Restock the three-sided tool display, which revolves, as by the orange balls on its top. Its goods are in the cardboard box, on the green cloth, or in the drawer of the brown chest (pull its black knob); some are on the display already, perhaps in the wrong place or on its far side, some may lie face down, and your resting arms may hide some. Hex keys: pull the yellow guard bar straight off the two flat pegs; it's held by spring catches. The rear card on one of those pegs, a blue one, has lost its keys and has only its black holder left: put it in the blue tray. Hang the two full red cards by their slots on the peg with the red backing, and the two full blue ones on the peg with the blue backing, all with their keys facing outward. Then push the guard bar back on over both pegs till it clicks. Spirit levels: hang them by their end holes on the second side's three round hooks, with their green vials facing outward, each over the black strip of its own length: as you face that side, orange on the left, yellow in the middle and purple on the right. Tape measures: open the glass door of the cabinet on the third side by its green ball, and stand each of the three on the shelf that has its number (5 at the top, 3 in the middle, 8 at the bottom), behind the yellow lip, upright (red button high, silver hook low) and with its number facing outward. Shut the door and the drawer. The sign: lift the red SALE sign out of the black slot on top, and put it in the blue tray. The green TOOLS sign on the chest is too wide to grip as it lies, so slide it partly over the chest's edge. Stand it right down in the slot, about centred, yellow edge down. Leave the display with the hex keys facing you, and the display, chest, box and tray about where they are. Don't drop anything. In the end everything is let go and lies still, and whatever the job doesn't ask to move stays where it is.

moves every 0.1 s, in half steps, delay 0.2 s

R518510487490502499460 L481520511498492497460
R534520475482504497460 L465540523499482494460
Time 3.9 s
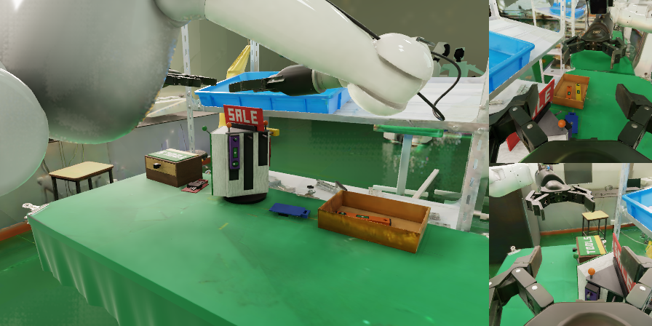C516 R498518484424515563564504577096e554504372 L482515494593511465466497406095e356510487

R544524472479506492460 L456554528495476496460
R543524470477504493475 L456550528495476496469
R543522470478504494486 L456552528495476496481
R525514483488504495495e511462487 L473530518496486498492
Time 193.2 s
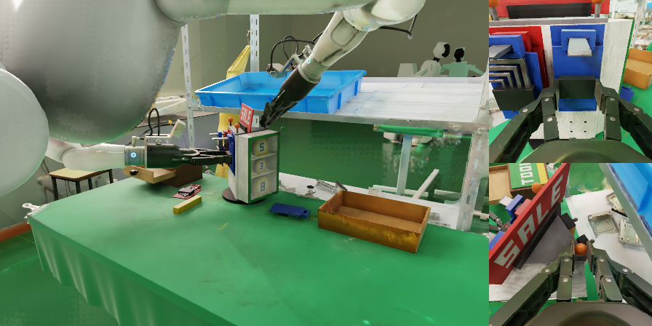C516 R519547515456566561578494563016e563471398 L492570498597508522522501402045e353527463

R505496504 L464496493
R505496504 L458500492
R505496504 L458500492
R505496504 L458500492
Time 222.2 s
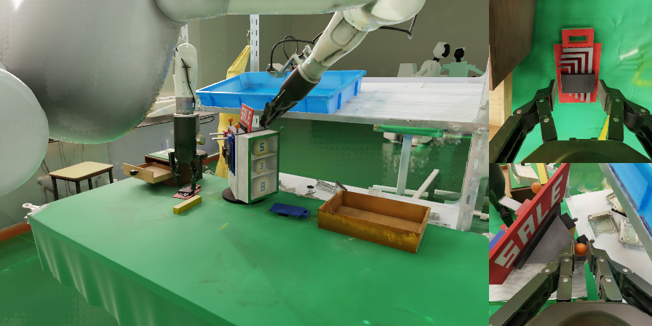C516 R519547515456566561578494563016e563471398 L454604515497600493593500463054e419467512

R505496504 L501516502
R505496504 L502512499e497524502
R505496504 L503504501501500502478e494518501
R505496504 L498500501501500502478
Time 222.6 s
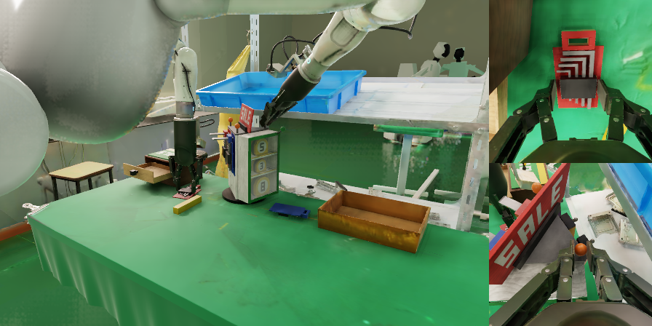C516 R519547515456566561578494563016e563471398 L454606515497600494593500463054e419469512

R505496504 L498500501500500500486
R505496504 L500500500500500500488
R505496504 L500500500500500500488
R505496504 L500500500500500500488
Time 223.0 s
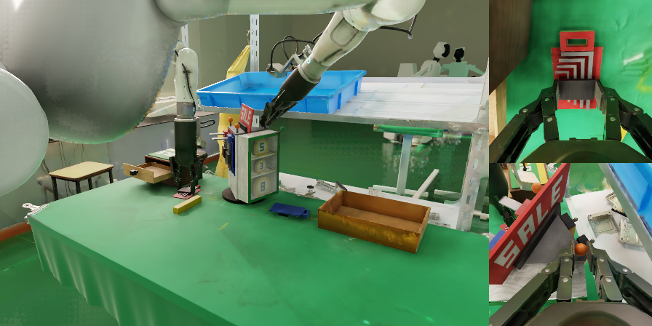C516 R519547515456566561578494563016e563471398 L454606515496600494593501464046e418471512

R505496504
R505496504
R505496504
R505496504
R505496504
R505496504
R505496504
R505496504
R505494504502502499516 L500490500
R505494501502502499516 L500480500
R510484489502500499510 L501454502
R511480475 L501434502
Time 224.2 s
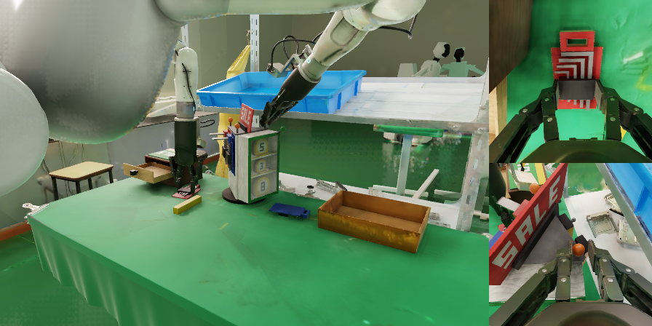C516 R520546516457565563578492562030e563471397 L454605515496600494593501463046e418469512

R508480474 L504438502
R514484461496498498540 L502442499497504495490e470476504
R518486443493494495540 L502436499495508491490e455480506
R524516442487492489528 L502456503493510488490
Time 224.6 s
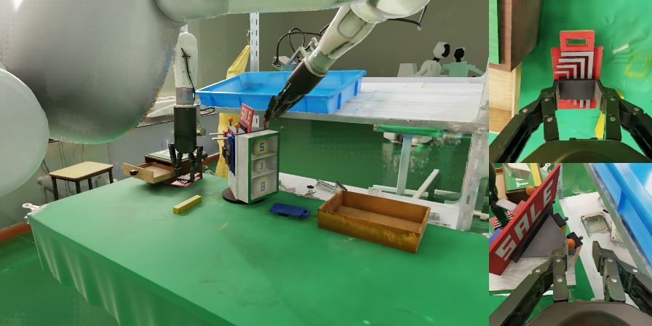C516 R524541512458565563579491561044e564469394 L454592514498600492592499462046e414463512

R522546446484488484510 L505482501492512482490
R516558449483486482500 L501494497490510483490
R516556451481488483500 L505494497492512482490
R516558449480486482500 L510492497493512481490
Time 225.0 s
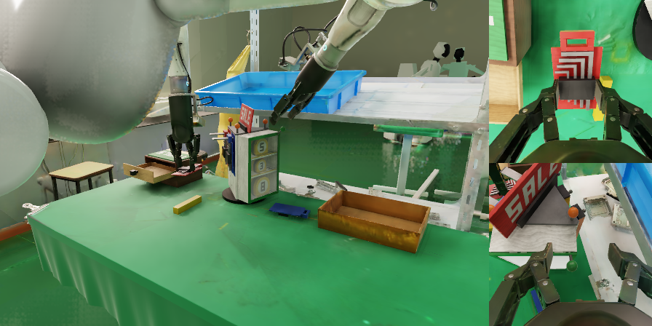C516 R532546503463574555574488566072e564465393 L455587514508599487587487453046e403463513

R516554451483486482500 L506492499493510481490
R516556451482486485500 L505492497495512480490
R515560450479486484500 L506492499495512480490
R511558452480486486500 L506494499495510480490
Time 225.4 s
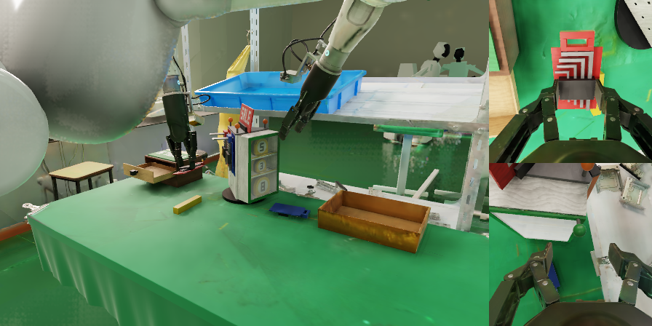C516 R538556495469584544567486573072e563463397 L456585514520596481579473445046e393466514

R508558454482486485500 L506494499497508479490
R507566452480486486500 L505492497499510478490
R501566453479484487500 L506492499500510479490
R497570455480484489500 L506492499500508479490
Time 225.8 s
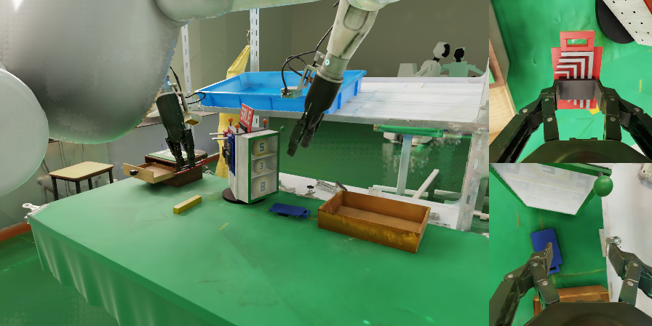C516 R542567487476592532559488580072e562463403 L457584513532592477568460438046e383471512

R493572456480482489500e489526544 L507492500501508478490
R492576454480482489500 L507492500501506478490
R489546469487488494500 L505496501499502487490
R489546469487490494500 L504496502501502486490
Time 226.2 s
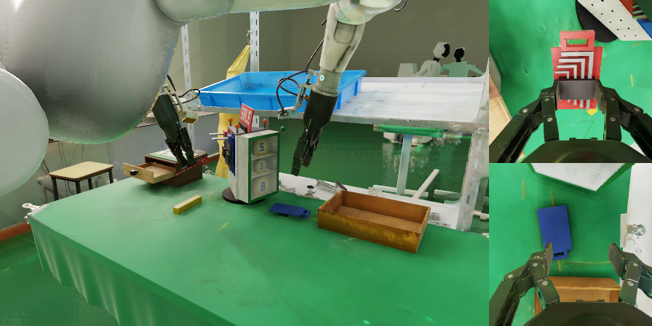C516 R543581481482597518550493587072e559466411 L459582513544586475556451433046e375475510

R490562467483486491500 L506492499505508481490
R486576460481484491500 L503492498504506479490
R487548470487490494500 L504494500501502486490
R489518481493494500500 L504494502503502482490
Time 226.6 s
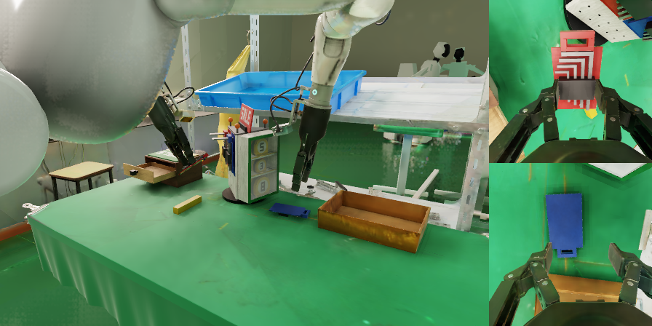C516 R542592477487599508543498590072e557470417 L460581512553580474545447429046e369479507

R493506488 L510488501511508471490
R492506486 L507490500511506468490
R489504485 L507490500511504468490
R487504486 L507488500514502469490
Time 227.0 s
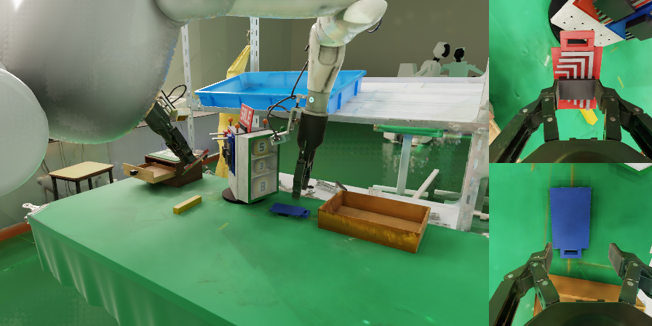C516 R543594476488599507541499591072e556472420 L461579512566571476531445423045e361485502

R488504488 L505488501516500468490
R492504491 L506488499517500469490
R498502492 L505490501516498472490
R499502494 L505488501518496471490
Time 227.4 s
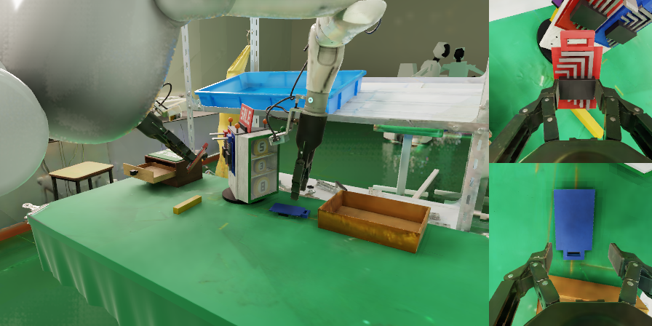C516 R542594475487599506541500591072e555472420 L463577512579558481516449415045e354491496

L505490501521494472490
L504492500522492473490
L507490500520492474490
L507490500520490474490
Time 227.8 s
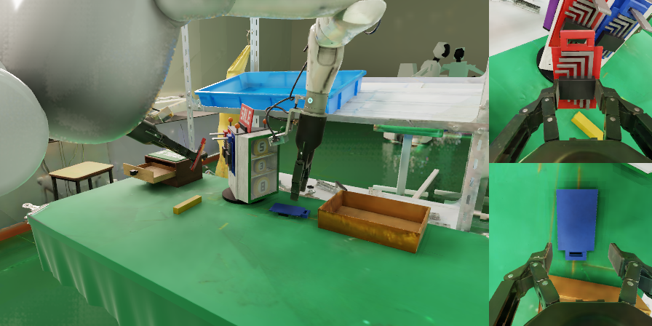C516 R541594474487599505540501591072e555472420 L465574512591540492507464407045e349499488

L510486497523490475490
L509488495524488477490
L510486497524486477490
L509488495523484480490
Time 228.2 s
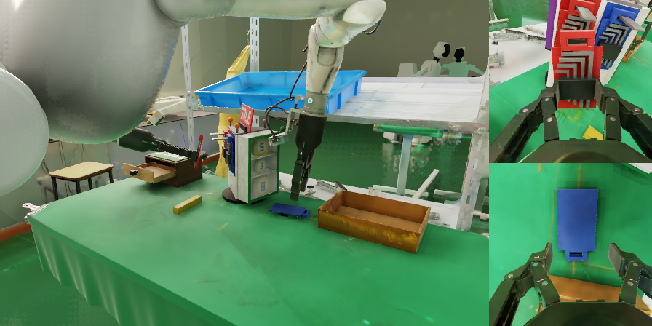C516 R541594474487599505540501592072e555472420 L466572512597524504509482402045e347508479

L510486497524482481490
L511488498515488486490
L513492499505494493490
L515492505507494496490
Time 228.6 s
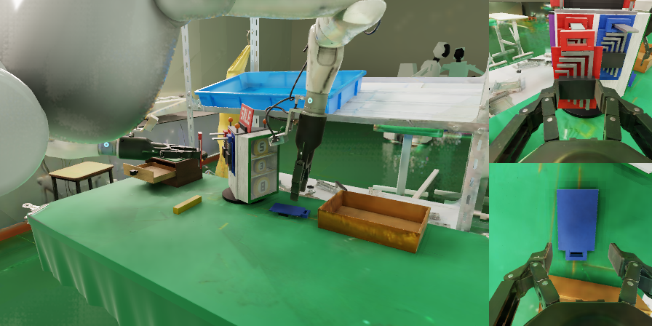C516 R541594474487599505540501591072e555472420 L468571511598511517518497402045e348517470

L515494503507494496490e506522475
L513496502504496495490e508522479
L509496499
L502496499
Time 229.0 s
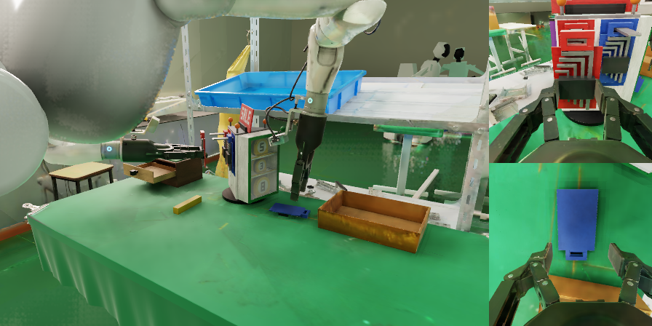C516 R541594474487599505540501591072e555472420 L471570512597507521521501402045e349521467

L500496500
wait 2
L505498501
L510500501
L515500503
L517500502497500499490
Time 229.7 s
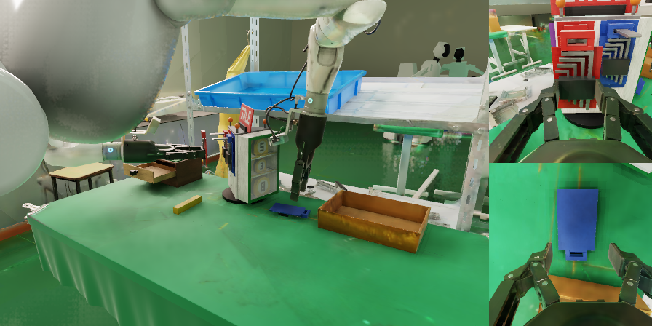C516 R541594474487599505540501591072e555472420 L472570512597507521521501402045e350522466

L522498501
L525500504
L526498505
L525500504
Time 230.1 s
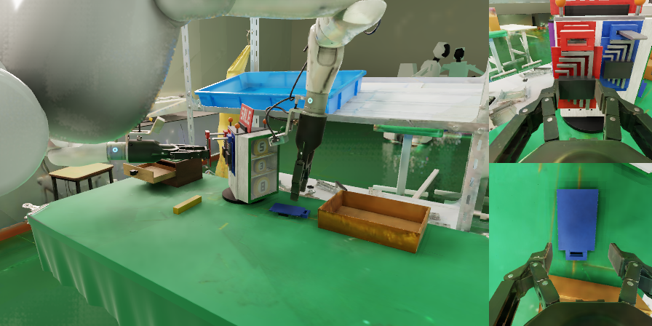C516 R541594474487599505540501591072e555472420 L476570513597507522522500402045e351523466

L517498502
L514500501
L515500503
L517500502
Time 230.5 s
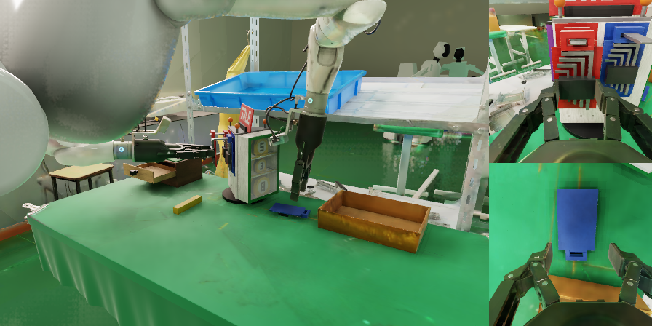C516 R541594474487599505540501591072e555472420 L479570514597507522522500402045e353524467

L512498500
L512500500
L515500503
L515502503
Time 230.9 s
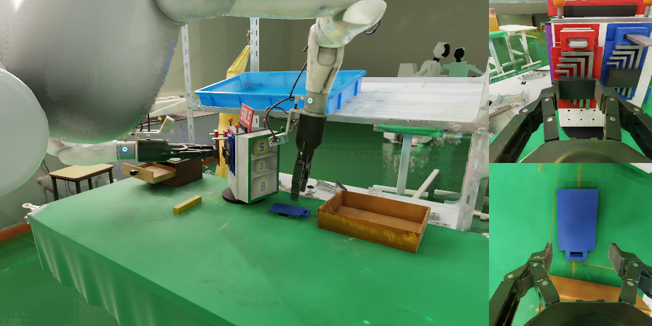C516 R541594474487599505540501591072e555472420 L482570514597507521522500402045e354525468

L510500501
hold
hold
hold
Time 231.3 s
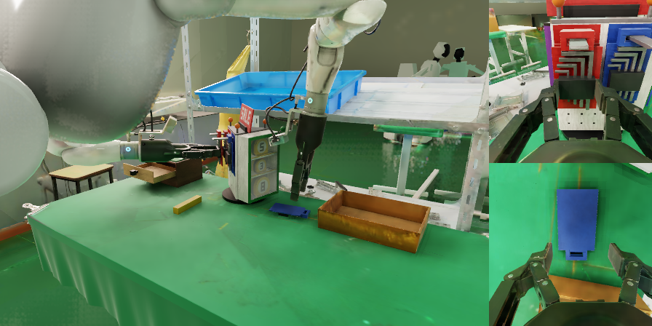C516 R541594474487599505540501591072e555472420 L483570515597507522522500402045e355526468

hold
L502500499500500500514
L500500500500500500510
L500500500500500500506
hold
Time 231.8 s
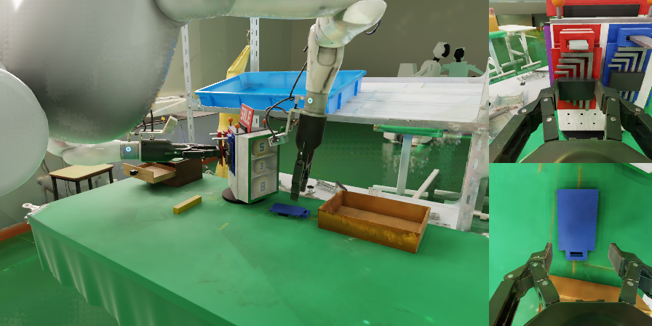C516 R541594474487599505540501591072e555472420 L484570515597507521521500402051e355526468

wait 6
R497516499
R496532498500502500500
R496536498
R497530502
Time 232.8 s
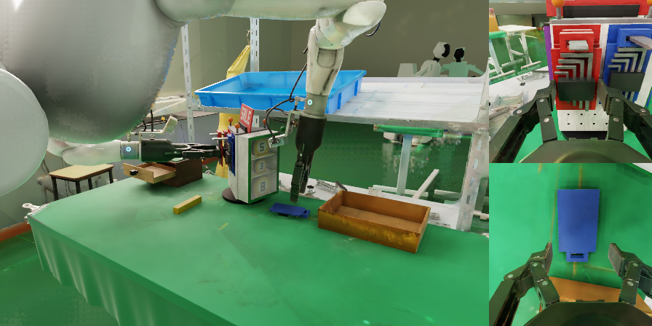C516 R541596474487599505541501591072e555473420 L484570515597507521521500402054e355526468

R498524504502502499500
R499518503
R499514503
R501514502
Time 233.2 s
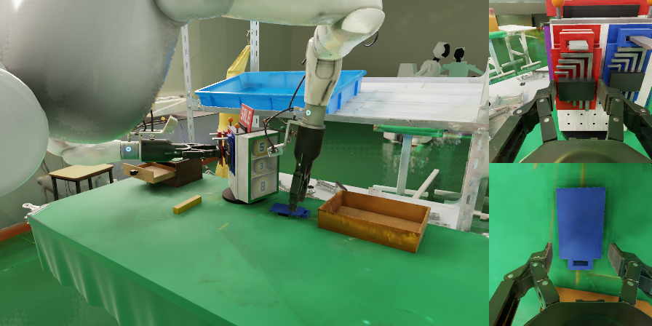C516 R540602473487599505542501591072e555477420 L484570515597507521521500402054e355526468

R502514503
R500514504
R500514504
R499510503500498500476
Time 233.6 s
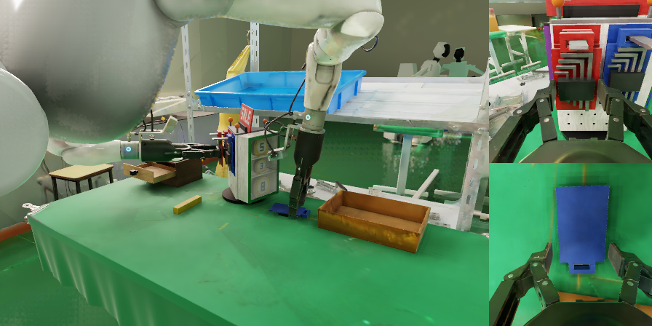C516 R540605473487599505543501590072e555478420 L484570515597507521521500402054e355526468

R500504504500498500476
R498500504500500500484
R498500504500500500489
R498500504500498500489
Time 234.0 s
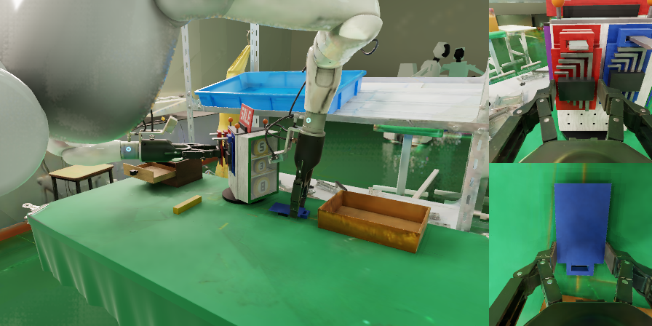C516 R541607473487599505542501591060e555479420 L484570515597507521521500402054e355526468

R498500504502498499489
R498500504
R498500504
hold
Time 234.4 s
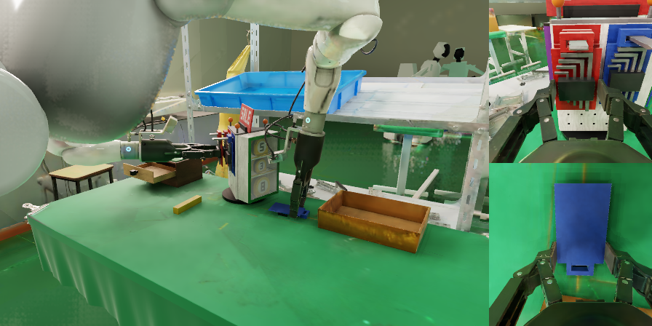C516 R540607473488599505542500591060e555479420 L484570515597507521521500402054e355526468

hold
R499490503 L481500495
R499480503 L463500492
R501452502 L448502491
R503432501 L443500489
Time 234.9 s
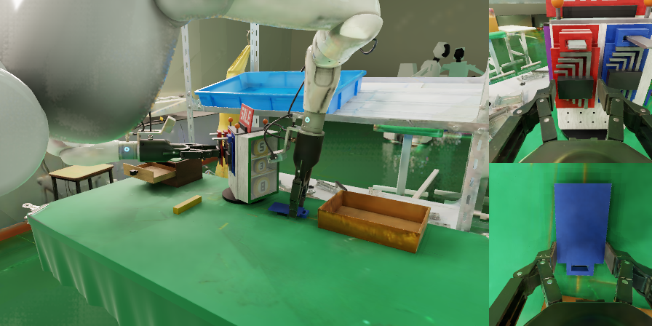C516 R540605473488599505541500591060e555477420 L480570514597507521521500402054e353525467

R502440503 L453500491
R493440500499504503490 L472484491511500498500
R487432494497508506490 L482466492520502498500
R490438499500508507490 L486468492517504497500
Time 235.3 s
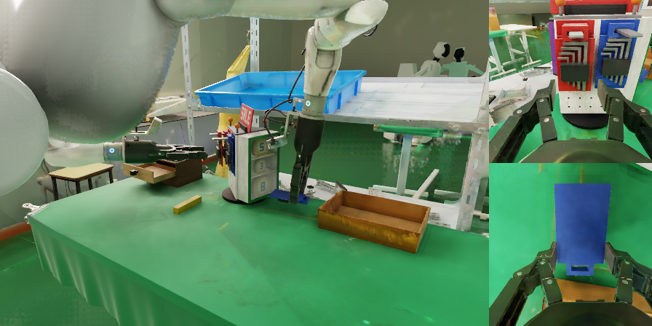C516 R540593472487599504543501590060e556471419 L471569512597506522521504402054e350522466

R478436490498516513490 L490458492525504495500
R462424478495526519490 L493446488534504494500
R453416479495528524490 L492436486535506493500
R455418478495528524490 L492438486537506492500
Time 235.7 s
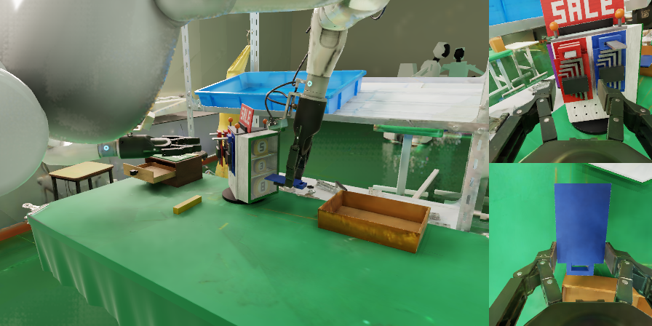C516 R534579470478598504553508585060e557465416 L469560510598499520519522404054e348521465

R456418477494528525490 L491440489536504490500e501506495
R456416480494526525490 L495438487536502490500
R456418480493526523490 L494438485536500490500
R455418478493526523490 L493438483536502490500
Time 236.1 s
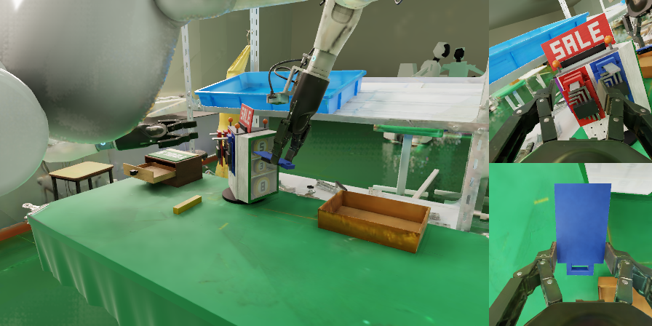C516 R524562465462592505566523572060e559459410 L467547508598489515519547414054e348521464

R452418482493526523490 L494438485536502490500
R452420486492526526490e500464472 L493438488536500490500
R451422499492524526490e498464480 L493438488535500489500
R449424509491526524490 L493438488537500488500
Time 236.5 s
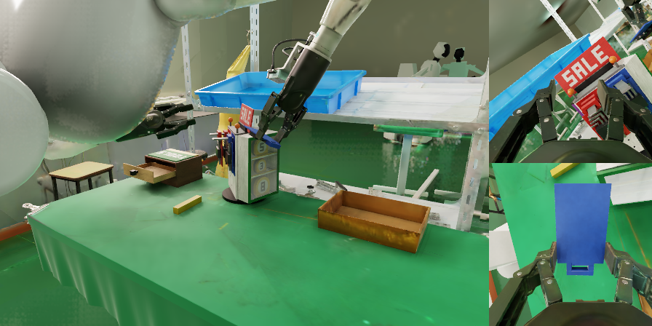C516 R514546460448585507572540556060e560455404 L465535505597479511522567429054e348522464

R444426519494524525490 L493438488537498488500
R443430526494524525490 L492438486534498487500
R442432536491524524490 L494438485536498486500
R440434544491524524490 L493438488536496486500
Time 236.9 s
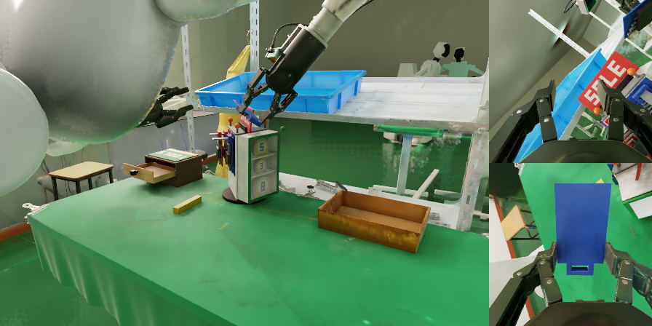C516 R503531464435575513573556538060e560451403 L464522503595468504529581450054e350522465

R439436550489522525490 L493438488534496487500
R439436550489520525490e490484522 L492438486536496486500
R436438549486520524490e487482526 L492438486536496486500
R439436550485520525490 L493440488535496484500
